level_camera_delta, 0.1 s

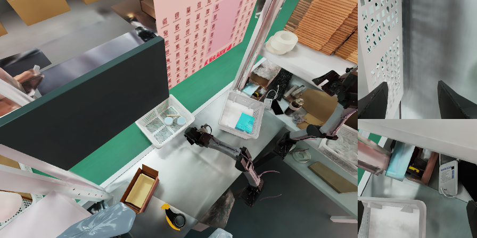R 860 762 699, 16 38 91, 84 43 -33, 87. L 49 1121 509, -21 75 62, 55 62 -56, 42. Camera 1260, -1 86 51, 100 1 0

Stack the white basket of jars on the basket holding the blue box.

R500500500500500500500 L477475502517510508523
